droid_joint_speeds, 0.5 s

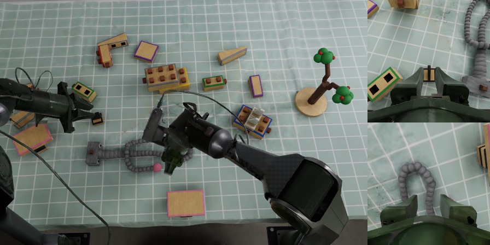R joints 50 107 -74 5 52 -25, 242 11 58, 6 16 -99, -95 32 0, 35. L joints 14 109 -68 -47 65 -65, 367 244 71, 16 -63 -76, -97 -24 0, 20. Camera 3 -12 856, 38 -1 -93, -3 -100 0

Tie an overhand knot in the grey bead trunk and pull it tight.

[0.00, 0.01, 0.01, 0.00, -0.03, 0.00, 0.65, 0.00, 0.00, 0.00, 0.00, 0.00, 0.00, 0.81]
